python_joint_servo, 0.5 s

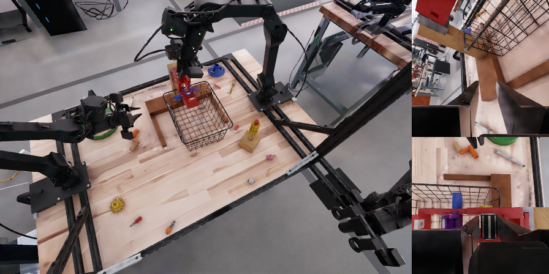R joints -14 99 105 -72 2 -14, 106 -77 257, 12 38 -92, 99 -4 12, 19. L joints 15 69 22 21 -6 57, 111 123 135, 34 -83 -44, -60 18 -78, 20. Camera -445 102 774, 44 -23 -87, -46 -89 1
right.servo_j([-0.252, 1.721, 1.832, -1.262, 0.032, -0.249])
right.gripper.move(0.019)
left.servo_j([0.268, 1.202, 0.391, 0.359, -0.102, 1.002])
left.gripper.move(0.020)

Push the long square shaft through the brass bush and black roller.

right.gripper.move(0.000)
left.servo_j([0.280, 1.189, 0.393, 0.228, -0.196, 0.631])
left.gripper.move(0.019)
